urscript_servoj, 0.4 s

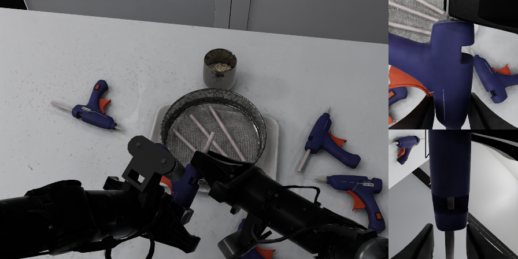R joints 26 100 -35 -43 -63 -108, 313 -8 189, 50 86 -9, -56 40 72, 25. L joints -49 86 -47 12 18 -41, 255 24 134, 47 -43 -77, -50 -85 16, 30. Camera 4 -47 718, 56 10 -82, 17 -98 0
servoj([0.4473, 1.7370, -0.6063, -0.7494, -1.0914, -1.8919]) # right
rq_move(193) # right
servoj([-0.8590, 1.4932, -0.8205, 0.2072, 0.3065, -0.7118]) # left
rq_move(181) # left

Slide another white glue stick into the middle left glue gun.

servoj([0.3731, 1.5871, -0.5606, -0.7409, -0.9749, -1.7886]) # right
rq_move(94) # right
servoj([-0.8621, 1.4993, -0.8147, 0.2350, 0.3134, -0.6731]) # left
rq_move(255) # left
